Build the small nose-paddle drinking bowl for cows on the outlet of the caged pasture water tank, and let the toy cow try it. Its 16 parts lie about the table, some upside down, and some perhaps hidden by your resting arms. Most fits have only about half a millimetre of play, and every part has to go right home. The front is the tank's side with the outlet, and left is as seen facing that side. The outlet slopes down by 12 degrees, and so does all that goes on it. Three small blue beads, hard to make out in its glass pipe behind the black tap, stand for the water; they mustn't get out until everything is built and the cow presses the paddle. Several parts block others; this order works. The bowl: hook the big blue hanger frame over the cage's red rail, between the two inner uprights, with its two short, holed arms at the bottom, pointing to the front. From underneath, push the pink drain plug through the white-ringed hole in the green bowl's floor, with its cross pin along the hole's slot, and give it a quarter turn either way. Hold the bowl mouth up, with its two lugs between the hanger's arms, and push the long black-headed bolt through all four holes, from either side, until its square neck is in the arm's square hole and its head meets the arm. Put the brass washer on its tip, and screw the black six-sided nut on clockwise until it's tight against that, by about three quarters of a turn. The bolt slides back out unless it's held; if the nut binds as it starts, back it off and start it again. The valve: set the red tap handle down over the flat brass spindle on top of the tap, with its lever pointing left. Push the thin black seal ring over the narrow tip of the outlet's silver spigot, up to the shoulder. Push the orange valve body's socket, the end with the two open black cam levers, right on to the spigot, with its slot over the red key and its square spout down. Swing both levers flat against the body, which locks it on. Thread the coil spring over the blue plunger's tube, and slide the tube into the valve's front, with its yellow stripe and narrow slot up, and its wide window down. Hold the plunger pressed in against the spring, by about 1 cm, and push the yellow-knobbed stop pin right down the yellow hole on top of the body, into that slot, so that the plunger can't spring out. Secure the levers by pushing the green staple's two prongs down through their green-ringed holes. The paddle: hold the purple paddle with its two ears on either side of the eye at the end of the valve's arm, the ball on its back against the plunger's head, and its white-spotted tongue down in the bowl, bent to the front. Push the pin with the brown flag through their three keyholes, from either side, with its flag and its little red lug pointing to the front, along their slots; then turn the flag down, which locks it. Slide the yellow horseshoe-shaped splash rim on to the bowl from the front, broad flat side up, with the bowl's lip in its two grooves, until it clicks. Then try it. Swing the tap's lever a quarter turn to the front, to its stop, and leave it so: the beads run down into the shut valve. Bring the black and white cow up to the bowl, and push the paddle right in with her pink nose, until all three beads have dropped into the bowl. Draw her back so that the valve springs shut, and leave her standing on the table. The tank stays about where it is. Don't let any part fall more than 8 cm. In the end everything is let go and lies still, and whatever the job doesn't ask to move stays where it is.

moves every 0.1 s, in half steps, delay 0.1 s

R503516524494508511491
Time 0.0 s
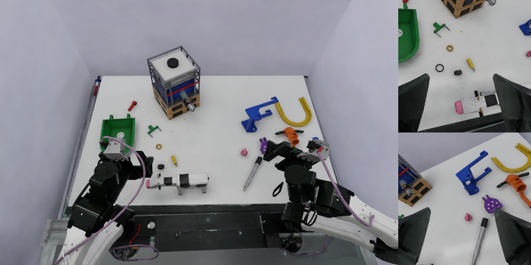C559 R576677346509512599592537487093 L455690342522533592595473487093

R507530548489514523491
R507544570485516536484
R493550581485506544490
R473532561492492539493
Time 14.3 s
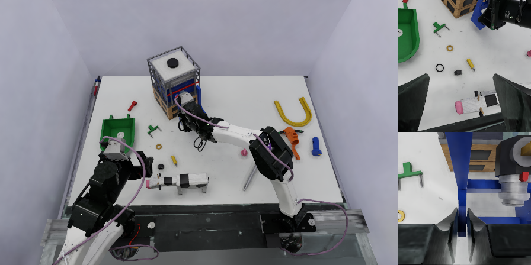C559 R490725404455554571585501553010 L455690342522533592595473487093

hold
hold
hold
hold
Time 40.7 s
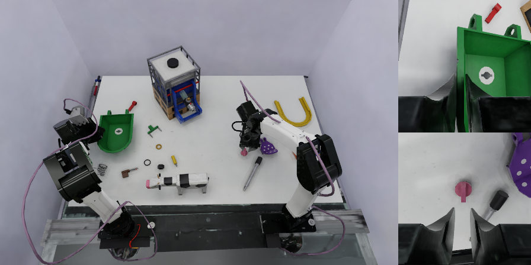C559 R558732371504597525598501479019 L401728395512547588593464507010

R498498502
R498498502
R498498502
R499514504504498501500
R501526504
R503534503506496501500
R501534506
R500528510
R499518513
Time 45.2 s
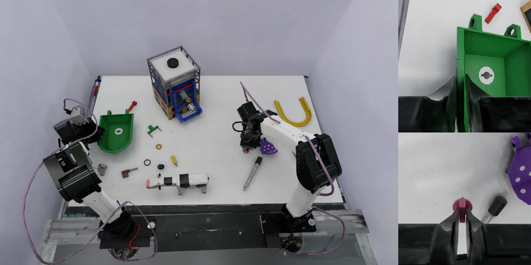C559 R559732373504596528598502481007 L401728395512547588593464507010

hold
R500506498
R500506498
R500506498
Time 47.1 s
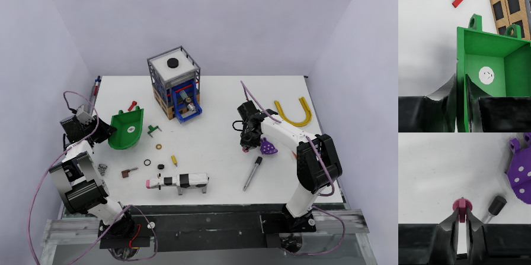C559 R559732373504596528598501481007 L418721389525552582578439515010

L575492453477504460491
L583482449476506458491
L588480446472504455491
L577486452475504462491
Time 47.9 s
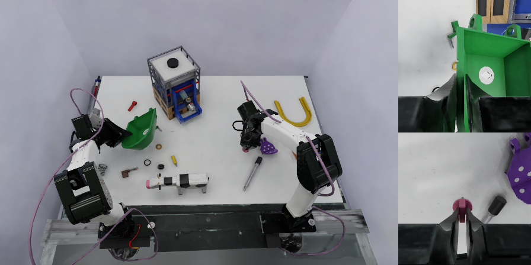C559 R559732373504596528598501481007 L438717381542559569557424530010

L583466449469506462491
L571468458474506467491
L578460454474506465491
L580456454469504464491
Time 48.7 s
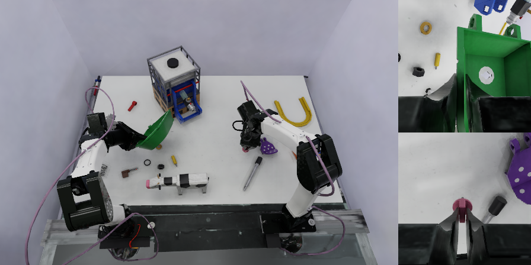C559 R559732373504596528598501481007 L456712372557563553540423549010

L573458451467508470491
L575456449462506469491
L566460455468506474491
L571456449463506473491
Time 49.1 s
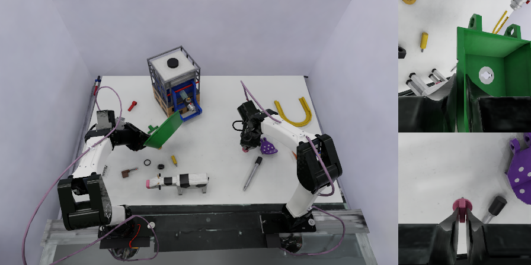C559 R559732373504596528598501481007 L466708368564564542534427559010

L572454445459506474491
L563458451464506477491
L570456446460508478491
L571458443456506477491
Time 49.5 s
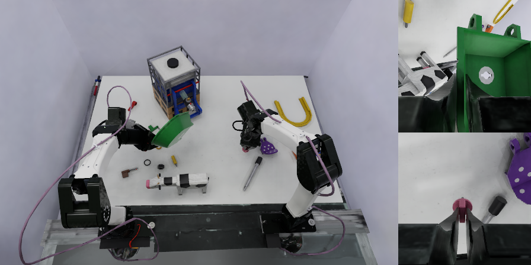C559 R559732373504596528598501481007 L475705364569565532531434569010

L562462449461506480491
L566462446457506481491
L568462446451506484491
L559466452456506485491
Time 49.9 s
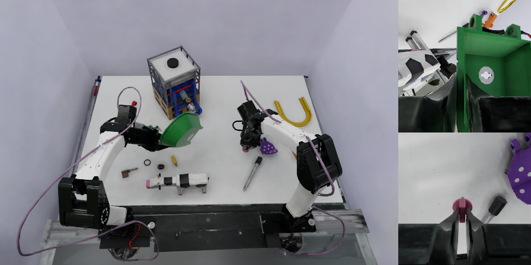C559 R559732373504596528598501481007 L485700359573566520530444577010

L564466449452506488491
L558470448453504490491
L559468450453504492491
L542476458463504492491
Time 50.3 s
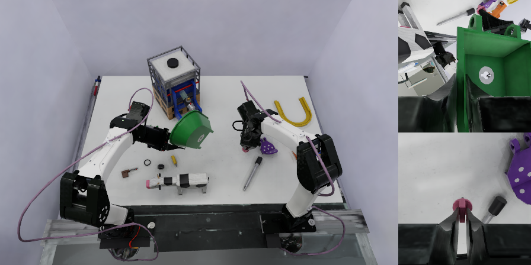C559 R559732373504596528598501481007 L495696354574566507531456584010

L531478464466502493491
L525480466470502494491
L529478465472504494491
L530478467474506495491
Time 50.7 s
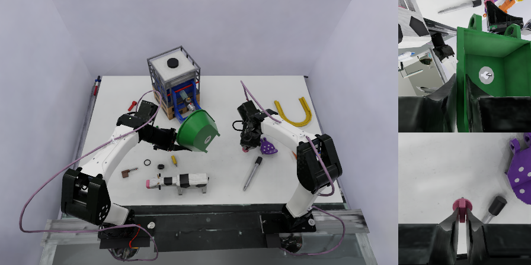C559 R559732373504596528598501481007 L500695351574567501531465588010

L524482470476504495491
L519484473476504495491
L516484472478504495491
L516484472478506495491
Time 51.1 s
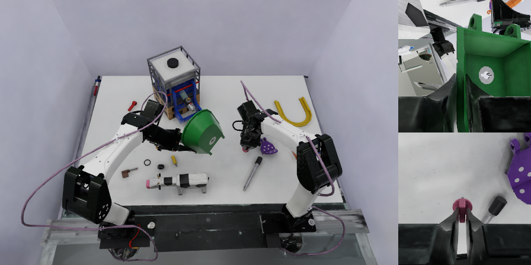C559 R559732373504596528598501481007 L503694350574567497531470590010

L518482471480506494491
L515484474482506494491
L509486475484504493491
L503486479486504493491
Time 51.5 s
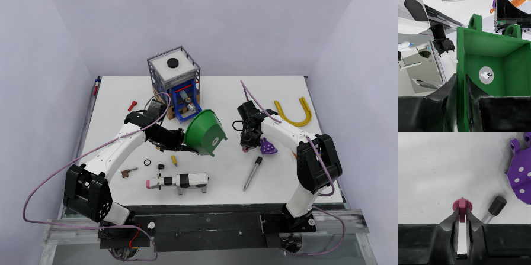C559 R559732373504596528598501481007 L505693349574567494531474591010

L502486481489506494491
L502488481489506494491
L502488481490506494491
L502490481490506494491
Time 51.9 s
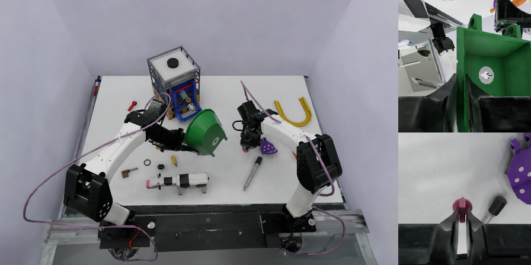C559 R559732373504596528598501481007 L505692348574566492531476592010

L501492485493504495491
L500496492
L499498496
hold
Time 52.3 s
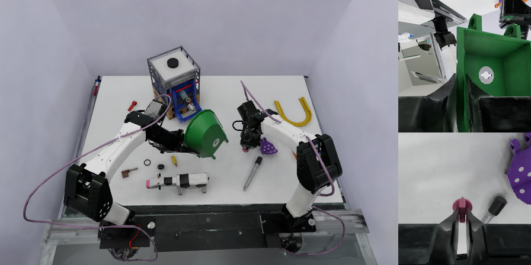C559 R559732373504596528598501481007 L505691346575565488532479592010

hold
hold
hold
R492480483510504510493
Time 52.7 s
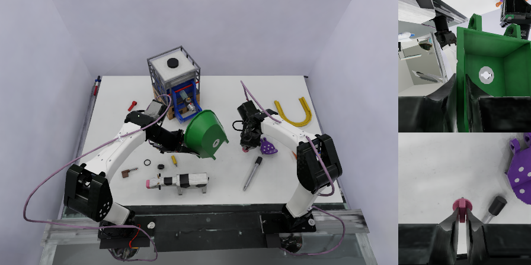C559 R559732373504596528598501481007 L505691346576564488533479592010

R485460469523508520493
R478438458535510527493
R465416463544510531493
R457410471548506532493
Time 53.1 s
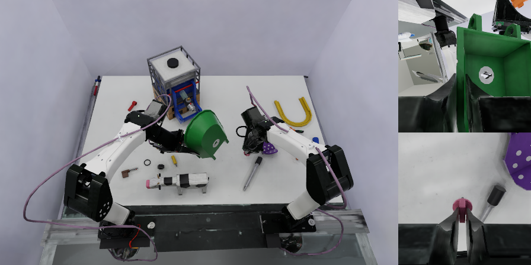C559 R558726366498592539597512478007 L505691346576564488533479592010

R459420470547504528493
R462426469546502525493
R465426471546502525493
R464424475549502526493
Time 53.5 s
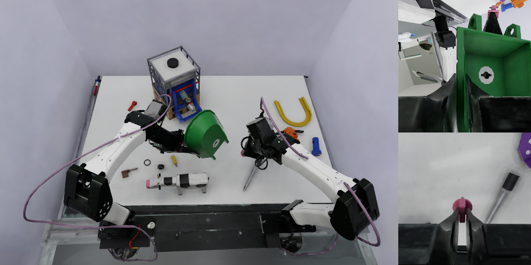C559 R552714358485579559594529485007 L505691346576564488533479592010

R466424477547502526493
R467426479545502529493
R467426481544502531493
R466430485539504536493
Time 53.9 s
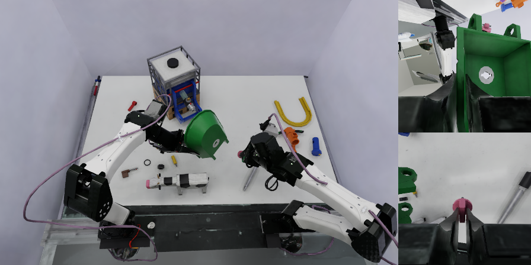C559 R547704352473562574590544496008 L505691346576564488533479592010

R466430487536506541493
R465432491531508546493
R463434492526508552493
R463434492522508554493
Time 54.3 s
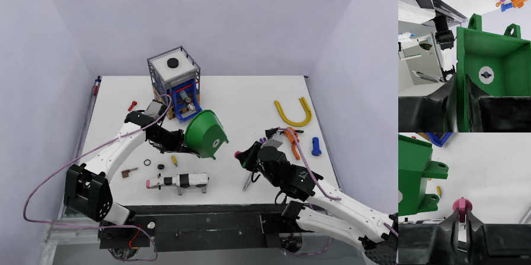C559 R543696347463544582580560504007 L505691346576564488533479592010

R463434492519508557493
R463432490515506558493
R465432489513506559493
R464436496509506559493
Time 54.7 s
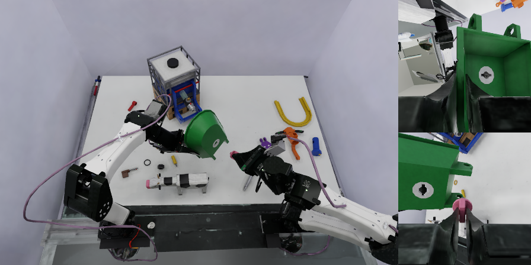C559 R538690344455528585563577508007 L505691346576564488533479592010

R465442498507504560493
R469454507507504548493
R472464512505502534493
R474466514505502523493
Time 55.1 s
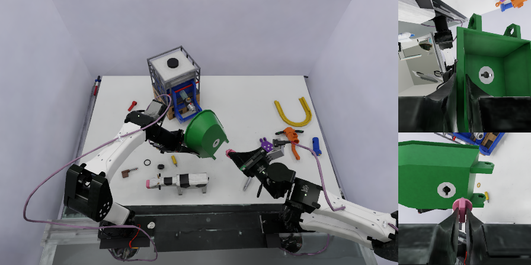C559 R534685344452516586545589509007 L505691346576564488533478592010

R475474516503502516493
R475482516502500510493
R479482515504500509493
R484478510504500509493
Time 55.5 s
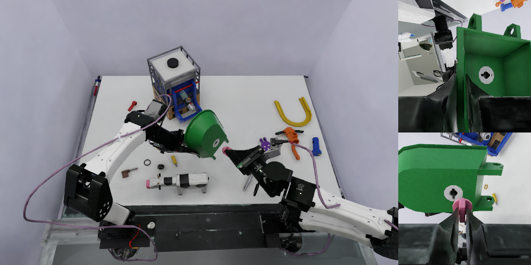C559 R531684345452515586542590508007 L505691346576564488533478592010

R489476507504500509493
R493478506504500507493
R493478506504500507493
R493480506504500507493
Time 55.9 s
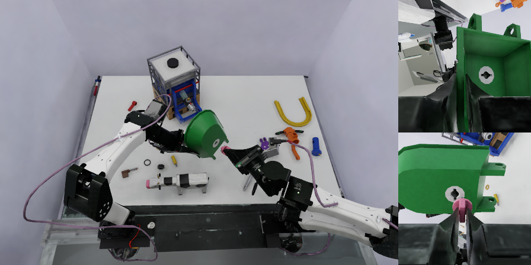C559 R531684346451514586541591509007 L505691346576565489533478592010

R495482503503500505493
R497484503
R498488502
R498490502
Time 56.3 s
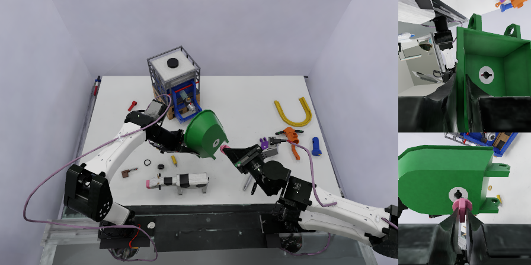C559 R530683346451512586539591510007 L505691346575565489533478592010

R498490502
R498492500
R500496498
hold
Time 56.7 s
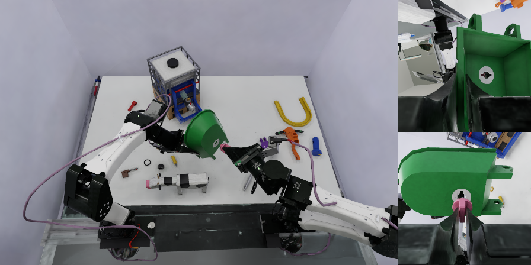C559 R530681346451511587538592510007 L505691346575565489533478592010

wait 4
R500504498
R500504498
R500506498
R500504498
R496506501
R491506504500498500493
R487506507
R486504509503498503493
R486504511
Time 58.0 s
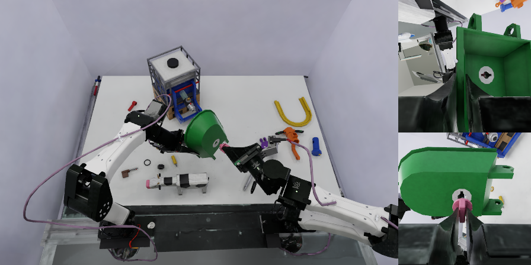C559 R529682347451511586539592510007 L505691346575565489533478592010

R489500513503498505493
R490504510
R492506508
R493508506
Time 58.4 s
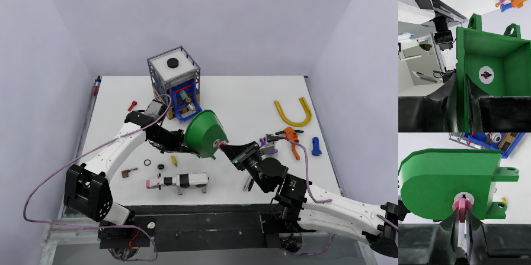C559 R527681348451510586537592511007 L505691346575565489533478592010

R495508505
R497508505
R499508504
R498508502
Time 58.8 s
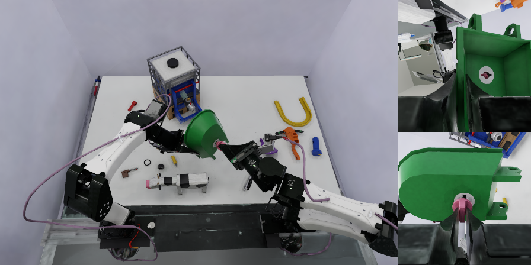C559 R526682349450510586537592511007 L505691346575565489533478592010

R500508502
R500508502
R500508502
R500510502
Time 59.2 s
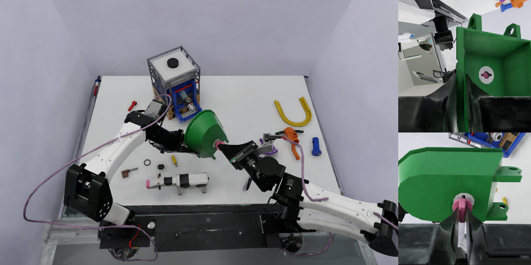C559 R526682349450510586536593511007 L505691346575565489533478592010

R500510500
R500506500
hold
hold
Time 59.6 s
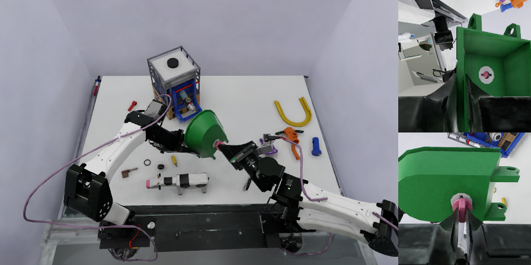C559 R526683349450510586537592511007 L505691346575565489533478592010

hold
R498502502
R497504503
R495504505
R493504506
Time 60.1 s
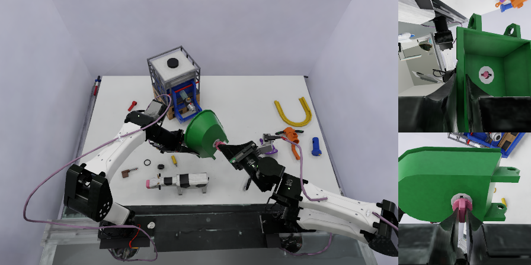C559 R526683349450510586537592511007 L505691346575565489533478592010

R492504508
R490504510
R494504510
R497502505
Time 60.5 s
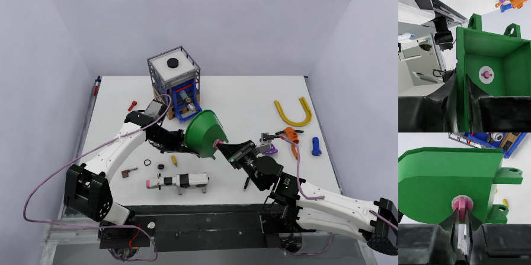C559 R524683351450509586536592511007 L505691346575565489532478592010

hold
R502506500
R502506500
R500506500
R500506500
R500506500
R502504500
R502504500
R500506500
R500504500
R500504500
R500504500510492490493
R500502500520484481493
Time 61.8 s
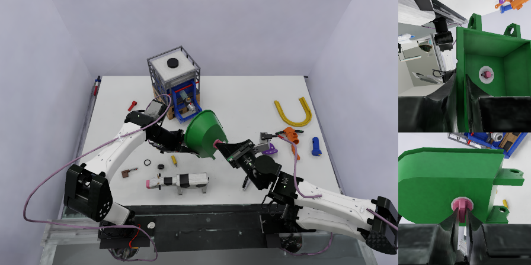C559 R524684351450509586537592512007 L505692346575565489532478592010

R500500498528480471493
R497498495535482466493
R495496495539484463493
R497498495542486460493
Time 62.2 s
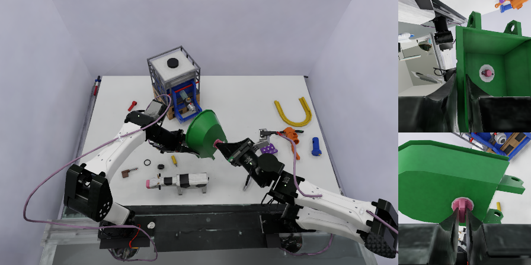C559 R524684352445505583547584526007 L505691346575565489532479592010

R494498493542486460493
R494498493544486459493
R494498493544486457493
R494498493544486457493
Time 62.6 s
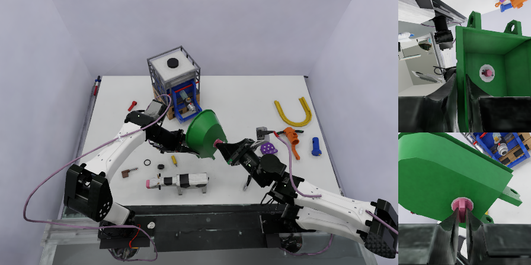C559 R524683352441500581559568544007 L505691346576564488532479592010

R494500493542486458493
R492500492542486458493
R492502492542486458493
R492502492544486457493
